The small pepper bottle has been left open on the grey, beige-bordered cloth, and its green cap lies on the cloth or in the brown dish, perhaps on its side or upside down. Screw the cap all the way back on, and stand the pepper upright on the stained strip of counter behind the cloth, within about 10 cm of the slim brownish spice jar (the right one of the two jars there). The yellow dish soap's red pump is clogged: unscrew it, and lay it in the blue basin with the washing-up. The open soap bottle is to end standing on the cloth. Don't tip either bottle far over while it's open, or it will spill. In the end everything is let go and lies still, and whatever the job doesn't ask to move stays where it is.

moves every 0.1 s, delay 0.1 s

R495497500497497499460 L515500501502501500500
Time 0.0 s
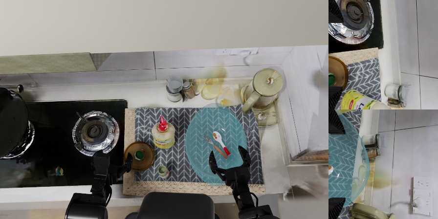C567 R554801337481528594598499520106e579748199 L444803331510560579599498488106e433752199

R490495499494493498460 L530500503505502500500
R488490500495492498463e529492506 L538502501505502499500e493498499
R489491499495493498479e529493508 L538503500504502499500e487499502
R486492498494491497494 L539503501505503499500
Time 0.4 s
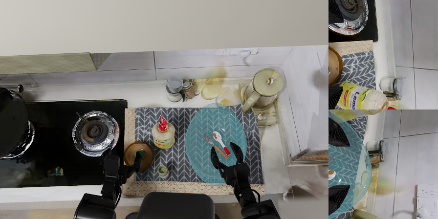C567 R550800336474536590596499528068e585746200 L455803333511555583599499487106e433752199

R487490499494492497500 L539502502505503499500
R489489501494492497500 L538503502505503499500e495504508
R488490501494492498500 L538501503505503499500e492505512
R490490502495493498500 L535502502505503499500
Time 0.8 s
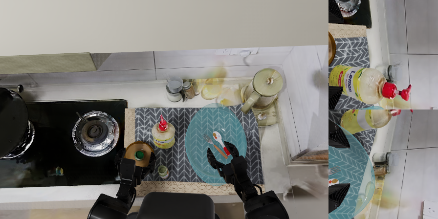C567 R545798335466546582592499539065e593745204 L469803334515548587599499484106e431753201

R493492502498496499500 L524500501503502499500
R495493502498496499500 L518501501502501500500e495504509
R494496499497496499500 L517500502503501500500e492504512
R495493502498497499500 L519501501502502500500
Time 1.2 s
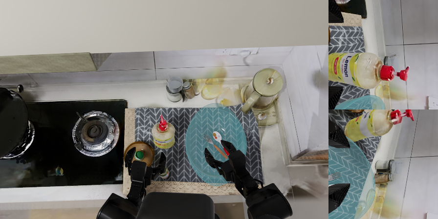C567 R542796335461551576589500546065e596745208 L479803334517543589598500481106e431754204

R495495501498497499500 L515501501502501500500
R497495501499497499500 L511500501
R498496501 L509501501e492502509
R498498501499498499500 L508500501501500500500e490502511
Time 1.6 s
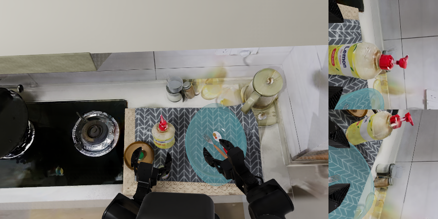C567 R540795335459554573587500549065e598745211 L484804334518541589598500480106e431756206

R497498500 L509499502
R497497500499498500500 L509500500501501500500
R497498500 L507500501
R499498501 L504500501
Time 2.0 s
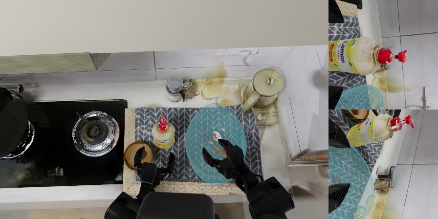C567 R539794335457555571586501551065e598746212 L487804335519540590598500480106e429756209

R499498501 Le495500504
Le494500504
hold
hold
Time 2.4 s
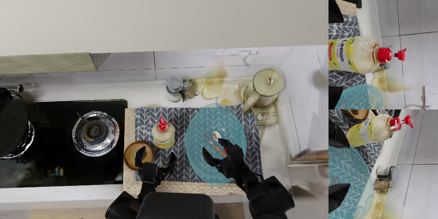C567 R539794335457555571586500551065e598746213 L488803335519540590598500480106e428757211

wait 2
R494492503496500498500 L503507513501500499500
R488485506493501497500 L506513526
R485477511496501498500 L506512528
R483476512495501498500 L506510528e502509530
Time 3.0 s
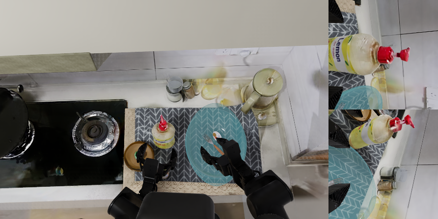C567 R537792336460562567586501550065e596750220 L490807341519539590598500480106e430759215

R481474513493501497500 L506512530501501500500e501508534
R478468516494501498500 L506511531
R478466517494502498500 L507511528
R484478513497501499500 L505506516
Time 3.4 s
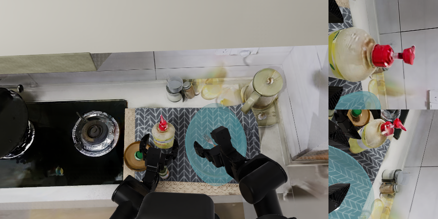C567 R529784338463571560587504549065e585759238 L492812352519539590598500479106e432762227

R490481512493502496500e512488566 L503504512e496501518
R485476513490503495500e512480578 L504505513e494501521
R479474512487503494500e517470584 L502502510500500501460
R478475511485503493500e519461586 L501500503500500500460
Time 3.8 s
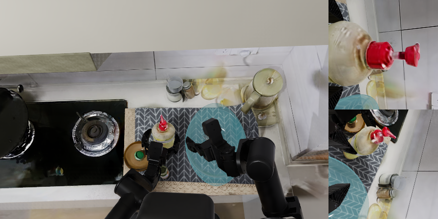C567 R522778341465574557588505548065e587756256 L493814358519539590598500479104e433763234

R481481508483504491500e517456582 L501501500500500500460
R483489506482504490500e517448575 L501500500500500500460e492499507
R482494505486503491500e512448562 L501500500500500500460e490498508
R481495504490502492500 L500499501500501500460
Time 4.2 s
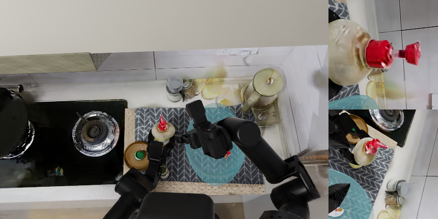C567 R512772342472587541590508543065e592741282 L493814358519539590598500479063e432763235

R480496503491501494500 L500490500500500500460
R482496503493501495500 L500482499500500500460
R486497502495501497500e492474523 L501480501
R488497502496501497500 L501485502505500502490
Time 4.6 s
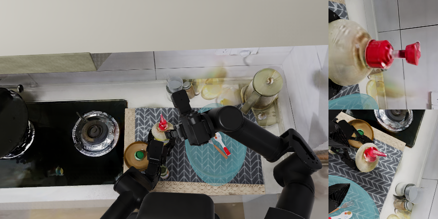C567 R505770343480593530591507540065e591727298 L493811358519540590598500479062e430762236

R490498502495501497500 L501490500507500504490e492498507
R489498501496501498500 L502493499506500504490e492498507
R491498502497501499500 L502494500505500503490
R492498500497500499500e496481511 L501493501506500503490
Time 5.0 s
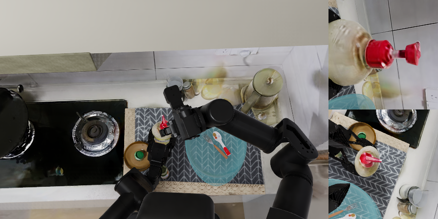C567 R501769343483596524592507539065e587721303 L493808357517534592598507479062e428762236

R494499501e499478510 L501495501504500502490
R500499503 L502493500508500504490
R502500502 L502489500513500508490
Re504485504 L504493498510500507490
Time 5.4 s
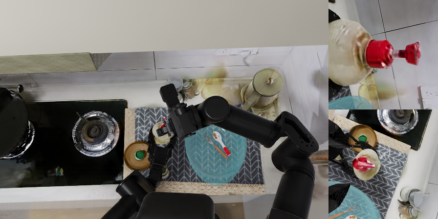C567 R499769343484596522592507539065e586715306 L493806357515526595597516480062e429762237

Re504485504 L503496499504500502490
R502500502 L501496501e495499508
L500496502e494499508
L499496502
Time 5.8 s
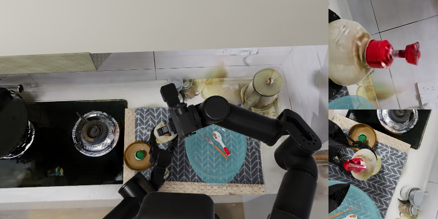C567 R499769343484596522592506538065e587712307 L495806357515521597596521481062e429762238

L499496501
L499497501
L500498501
hold
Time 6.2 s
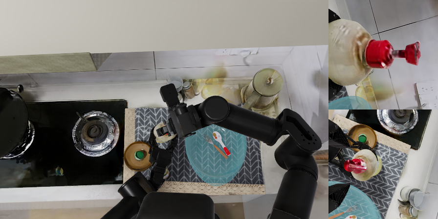C567 R499769343484596522592507538065e587712307 L494805357515521597596521481062e428762238

hold
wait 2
R499510503
R497520506
R496526506
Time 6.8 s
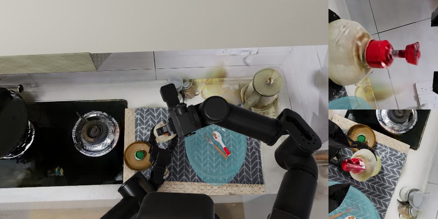C567 R498771344483596522592507538065e587712307 L494805357515520597596521481062e428762239

R496523505e495494504
R497517504500500499500e497490505
R501512506
R498511503
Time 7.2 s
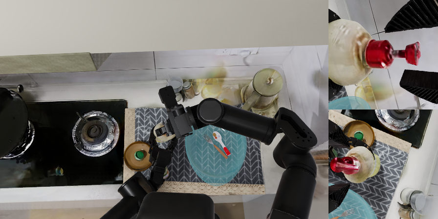C567 R497779346484596522592507538065e585712308 L494805357515520597596521481062e428762239

R498510502
R498508501
R499507501e499494502
R498507501e499494503
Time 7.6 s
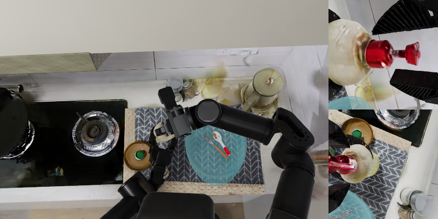C567 R497782347484596522592507538065e584712308 L494805357515520597596521481062e428762239

R500507503
R499506502
R499504501500500500460
R499502500500500500460
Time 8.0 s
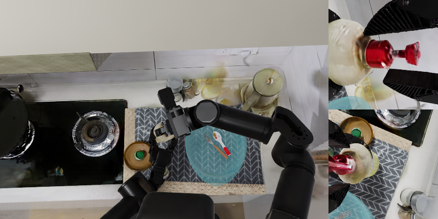C567 R496785348484596522592506538060e584711309 L494805357515520597596521481062e428762239

R499501500500500500460
R500501500500500500463
R500501500500500500464
R500501500500500500464
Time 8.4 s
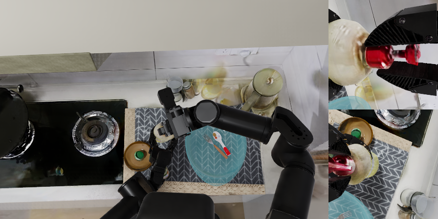C567 R496785348484596522592507538037e583711309 L494805357515520597596521481062e428762239

R500501500500500500464
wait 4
R500500500503485496490
R500500500505470492490
R501499501506464491490 L501498500
R501499501506464491490 L501498500
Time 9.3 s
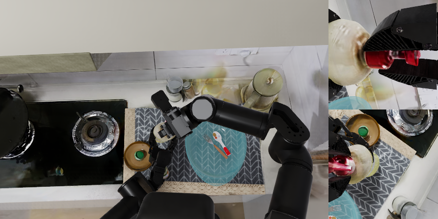C567 R496785347484596522578499563037e580707311 L494805357514521597596521481062e428762239

R501499501506465491490 L501498500
R501499501507465491490 L501498500
R501498500507464491490 L502497501
R501498499507464491490 L502497501e496499506
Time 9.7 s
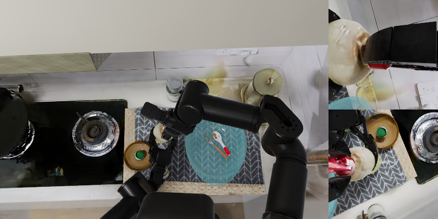C567 R496785348483596522535485593037e574700314 L494806357514521597596521481062e428762239

R501499498507464490490 L502498500e496499506
R501500498507463490490e498459503 L502498500
R502500498507463490490 L502500500
R503500498506463490490 L503501500
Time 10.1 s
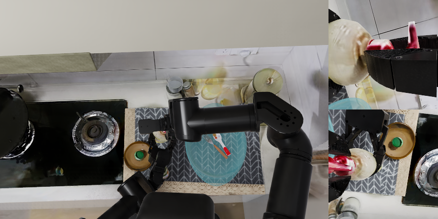C567 R496785348484596523481475595037e573688315 L493805357514521597596521482062e427761240

R504499498504478494490 L503501500
R505498498501494498490 L504501500
R503498499 L502501501
L500502501
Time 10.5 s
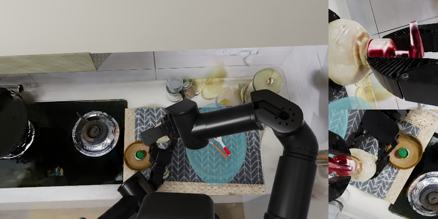C567 R496784348484596523456472586037e572679315 L494805357515520597596521481062e427762240

L500503500
L500503500
L499503500
L499503500
L499503500
L498503500
L498503500
L498502500
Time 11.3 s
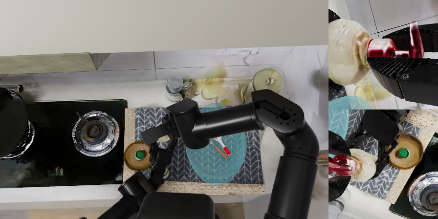C567 R497784348484596523457473586037e573679315 L495805357515520597596521481062e427762241

hold
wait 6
R500497499 L500500500
R501493498
R503484496 L500501500
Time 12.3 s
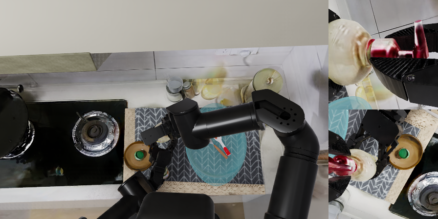C567 R497783347484596522457473586037e573678315 L494806357515520597596521481062e427762241

R505477494
R517489492498503498490 L500502500
R526503495497505498490 L501502500
R526509495497505498490e516509497 L501502499
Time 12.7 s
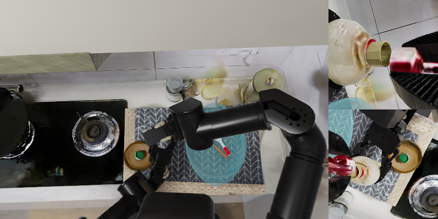C567 R501779343486597520458476588037e577675314 L494806358514520597596521481062e427762241

R526513495497506498490e515512498 L501502500
R525517494496506498490 L500503501498500499490
R529520494496507497490 L500502502497501499490e495498505
R519512497498504498490 Le495498505
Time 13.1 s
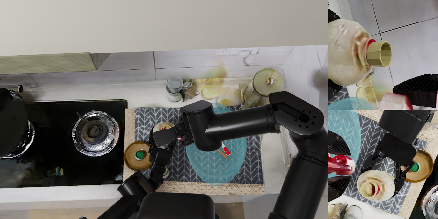C567 R512785340491598515465483592037e583679312 L494807358515522596596520481062e427761241

R518512497497504498490 L498499504498501498490
R523516496496506498490 L496502505495501497490
R530521495495507497490 L493501507495501497490
R519513499498504498490 L496499505497500498490
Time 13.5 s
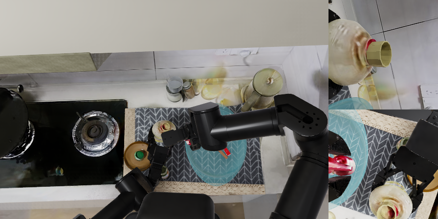C567 R521791337495599509471490595037e586682311 L493807360517526595597515479062e425761242

R517515499498505498490 L497500505497500498490
R521521498496506498490 L496502506495501497490
R527527496495508497490 L494500508495501496490
R516516500498505498490e506514498 L495499505497501498490
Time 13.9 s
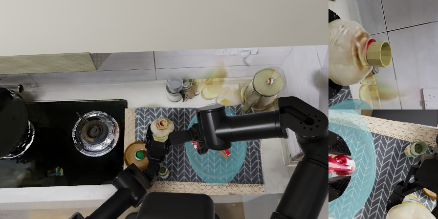C567 R529799334498600503478497598037e589685310 L491808362519531593597510477062e423760243

R513518500499502499490 L497500505497501498490
R514525499500502499490 L496502506495501497490
R521532496 L494501508494501496490
R513520499 L496499505497501498490
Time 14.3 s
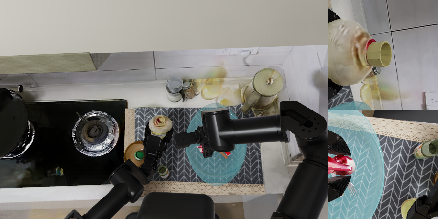C567 R535808333500600500482500598037e592691309 L490808364521537591597504476062e422760245

R510521501 L497501504499500499490
R508529503 L498504503498501499490
R512537498 L496505504497501498490
R507522499 L497503503
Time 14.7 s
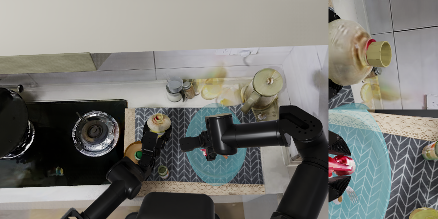C567 R539818332500600501483500598037e592697308 L489809366523539589597501475062e421759246

R505522501 L497506502
R504528504 L499508501
R507533500e498524496 L500507501
R505524500e499519496 L501504500
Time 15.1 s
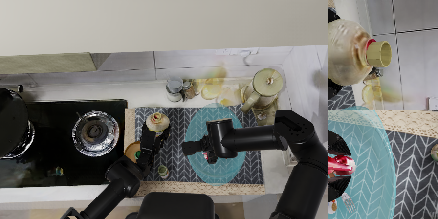C567 R542829331500600500482500598037e591703308 L488811367523540589597500475062e421759247

R502519500 L501504500
R502516504 L501505500
R502515503 L501505500
R503512503 L501504499
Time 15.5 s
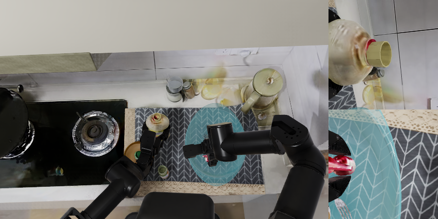C567 R543836330500600500483500599037e591709307 L487813367523540589597500475062e422759247

R502509503 L501502499
R501507504 L501503499
R500507504 L502504499
R500508504 L502504499
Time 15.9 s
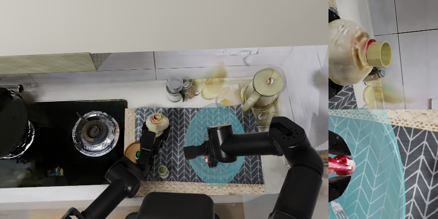C567 R544840330500600500483500599037e590711306 L487813367523540589597500475062e422760247

R500508504 L502503499
R500507504 L501503500
R500503504 L501502500
R501501504 L501502499
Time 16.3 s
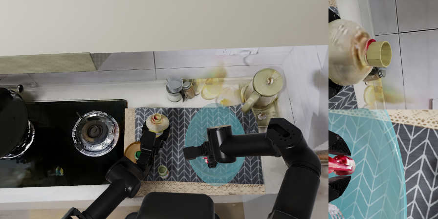C567 R544843330500600500483500599037e589713306 L487814367523539589597500475062e423760247

R500500504 L501502498
R500500504 L501502498
R500500504 L501502498
R500500504 L501502499
R500500503 L501502499
R500500502 L501502499
L500502499
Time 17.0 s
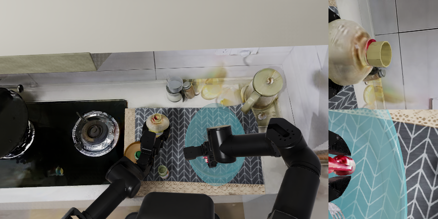C567 R544843331500600501483499598037e589713306 L488814367523539589597500474062e423760247

L500502499
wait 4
R500500500499500500528 L500501499500500500540
R500500500499500500528 L500501499500500500540
R500500500500500500525 L500501500500500501539
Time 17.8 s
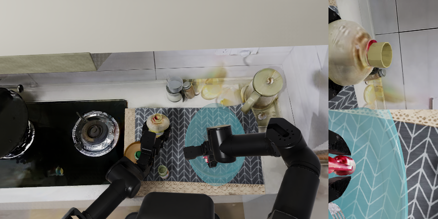C567 R544843331501600500483500598046e588713306 L488815367524539589597500474074e423760247

R500500500500500500511 L500499501500499500522
L499498501500499500508
L499498501
hold
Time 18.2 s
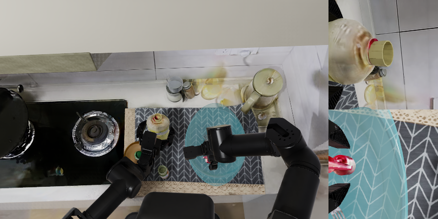C567 R544843331501600500483500598064e589713306 L488815367523540589597500475106e423760247

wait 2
R500485500 L496497489
R500470500 L494494479
R500462503 L494495473
R499475503 L497496482
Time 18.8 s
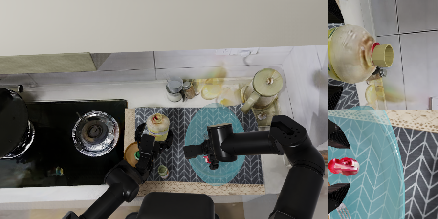C567 R544836330501600500483500598064e591709307 L486813362523540589597501475105e419759243

R499475502 L496497482
R500468499 L494495477
R498461502 L492495472
R497475502 L496496482
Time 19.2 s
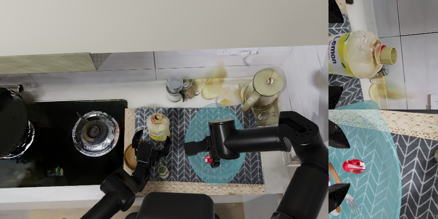C567 R544824330501600500483501598064e595702306 L484811353523540589597501475105e414757238

R492479497502504504500e514498492 L496500488497505504460
R487476490502508507500e521502487 L494501488495510508460
R482480487504511511500 L493500491493512510462
R480487488505513513500 L495500493492513511477
